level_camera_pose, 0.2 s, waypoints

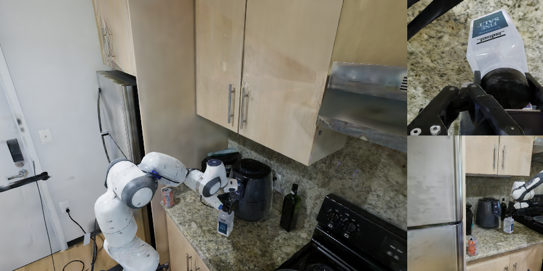R 124 861 959, 21 97 14, -62 2 78, 53. Camera 1048, 0 40 92, 100 0 0
R531715490521597514438502578053

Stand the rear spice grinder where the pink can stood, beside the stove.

R544715462524596513452501588013
